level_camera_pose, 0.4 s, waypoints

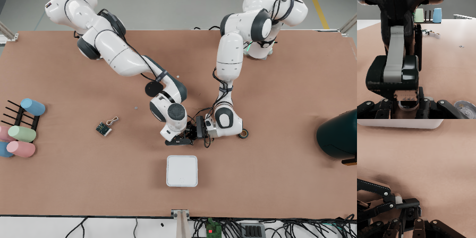R -14 1037 276, -1 100 0, -100 -1 -5, 17. L -17 1047 275, -94 34 -4, -5 0 100, 35. Camera 1061, -1 94 33, 100 1 0
R497759319499600500400499495017 L496762319406534496495500600035

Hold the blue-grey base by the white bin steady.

R496759318499600500400499495000 L496762319406534496495500600000
